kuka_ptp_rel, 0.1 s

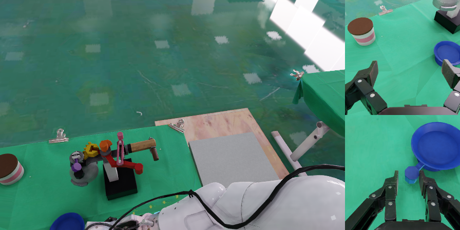R joints 82 -77 -129 45 12 -30 -40, 363 114 46, 7 75 -66, 99 -11 -1, 33. L joints 6 31 0 -71 -158 -41 -153, 380 355 186, 76 -40 -52, -46 -89 1, 96. Camera 220 -48 763, 63 -19 -75, -20 -98 7

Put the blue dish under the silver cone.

R: PTP_REL {A1 3.16, A2 2.08, A3 -1.27, A4 5.03, A5 -0.39, A6 2.01, A7 0.89}
R: GRIP(34.3)
L: PTP_REL {A1 0.02, A2 0.51, A3 -0.39, A4 -0.44, A5 1.33, A6 0.72, A7 2.25}
L: GRIP(96.2)
